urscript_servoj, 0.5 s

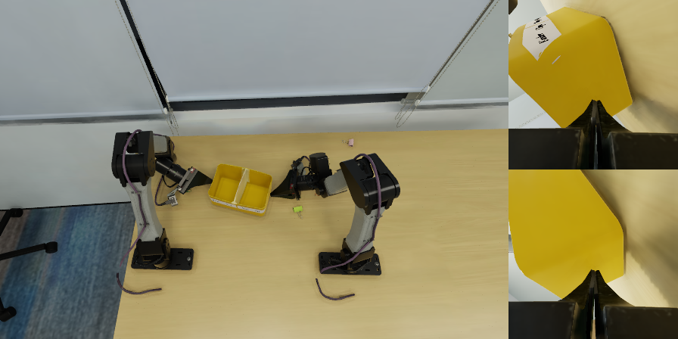R joints 18 110 34 28 -59 61, 239 -61 44, 6 92 -38, -26 -35 -90, 0. L joints 5 125 68 -76 53 -112, 274 181 50, -34 -83 -44, 44 27 -85, 0. Camera -183 5 989, 48 1 -88, 3 -100 0
servoj([0.3171, 1.9133, 0.5873, 0.4956, -1.0299, 1.0597]) # right
rq_move(255) # right
servoj([0.0946, 2.1879, 1.1830, -1.3233, 0.9198, -1.9549]) # left
rq_move(255) # left

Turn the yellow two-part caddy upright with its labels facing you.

servoj([0.3273, 1.9015, 0.6285, 0.5472, -0.9059, 1.0969]) # right
servoj([0.0590, 2.1665, 1.1552, -1.3646, 0.8336, -1.9518]) # left
